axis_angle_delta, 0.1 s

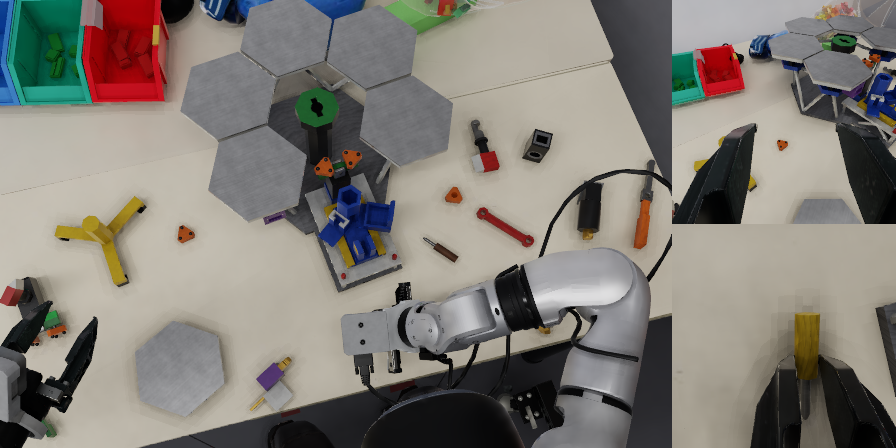R 220 -7 20, 24 44 -87, 97 -11 21, 13. L 254 301 266, 82 -51 -26, -52 -85 1, 46. Camera 83 70 929, 30 -7 -95, -22 -98 0

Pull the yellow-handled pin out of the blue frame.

right position: -0.3 0.0 -0.1; rotation: -0.23 0.39 0.89 0.5; gripper: 0.0
left position: 0.0 0.0 0.0; rotation: -0.02 -0.77 -0.63 0.1; gripper: 4.5
